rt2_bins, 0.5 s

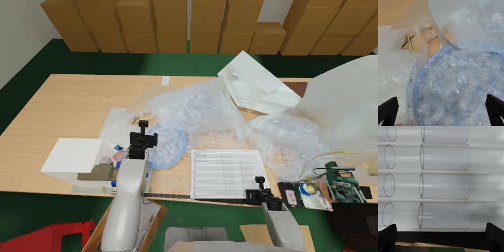R 345 -319 110, 45 -1 -89, 1 -100 1, 89. L 590 296 341, 77 10 -63, 0 -99 -15, 89. Base. Camera 159 59 1064, 56 0 -83, 0 -100 0

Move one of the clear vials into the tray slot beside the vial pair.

0 118 127 119 131 131 126 3 128 128 128 128 128 128 3 128 128 128
